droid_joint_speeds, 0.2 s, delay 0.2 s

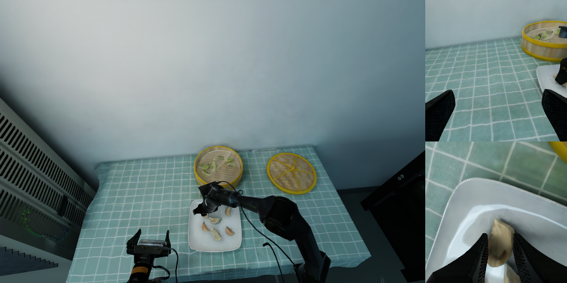R joints 49 122 -85 1 41 31, 290 72 28, 14 23 -96, 34 -93 -17, 28. L joints -5 -1 0 -8 23 11, 172 272 152, 94 -10 -34, -14 -99 -9, 99. Camera -87 51 953, 65 -4 -75, -10 -99 -3

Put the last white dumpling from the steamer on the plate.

[0.00, 0.01, -0.01, -0.01, 0.01, 0.01, 0.79, 0.00, 0.00, 0.00, 0.00, 0.00, 0.00, 0.00]
